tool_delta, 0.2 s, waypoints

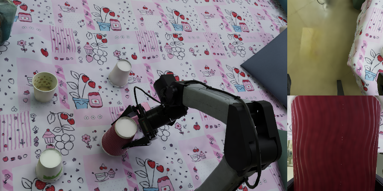R 191 742 372, -76 55 -34, 47 11 -87, 70. L -169 525 122, -25 89 39, 83 0 56, 98. Camera 846, 27 79 55, 94 -33 0

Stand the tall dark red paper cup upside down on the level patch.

R506505509498497507498 L500500500500500500500
